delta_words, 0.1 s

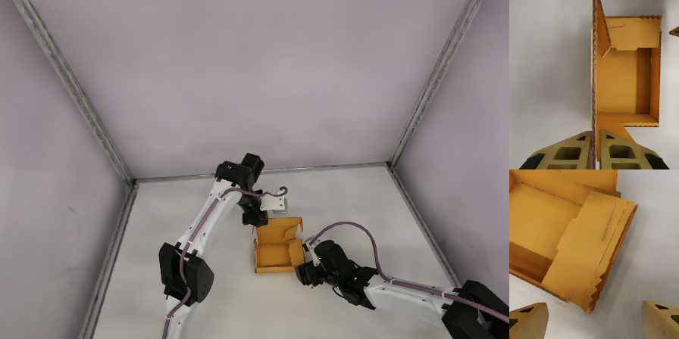R 146 828 352, -35 75 56, 89 7 46, 60. L 7 712 441, 37 93 1, 3 0 -100, 1. Camera 884, -2 73 68, 100 3 0

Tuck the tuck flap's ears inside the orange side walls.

R left 21 up 28 away 14 tipaway 1 cw 12 tipleft 7 L up 1 near 2 tipaway 0 close 1
